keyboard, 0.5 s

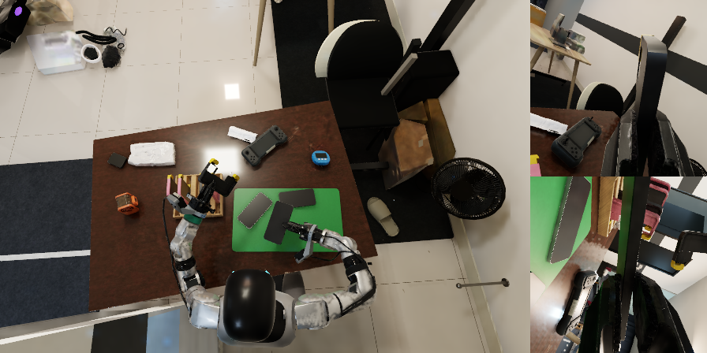R 65 1017 195, -88 30 38, -36 -93 -9, 8. L -181 863 297, 48 -30 83, 72 -41 -56, 10. Camera 1151, -1 94 35, 100 1 0

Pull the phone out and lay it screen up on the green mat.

R> a16 f22 s2 k6 e7 l3 x8 L> a50 r2 w7 i11 q16 j8 x10
